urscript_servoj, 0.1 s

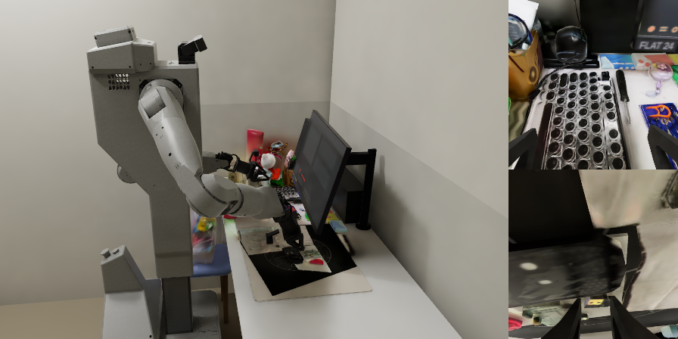R joints -35 -63 75 108 74 16 47, 494 -264 24, 45 3 -89, 8 99 8, 23. L joints -32 4 2 -125 5 26 0, 440 235 131, 92 -3 -38, -2 -100 2, 89. Camera 113 -1745 893, 13 93 -34, 99 -14 0
servoj([-0.6150, -1.0970, 1.3041, 1.8800, 1.2956, 0.2710, 0.8189]) # right
rq_move(189) # right
servoj([-0.5544, 0.0650, 0.0299, -2.1829, 0.0920, 0.4540, 0.0079]) # left
rq_move(2) # left

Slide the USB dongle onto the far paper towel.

rq_move(242) # right
rq_move(0) # left
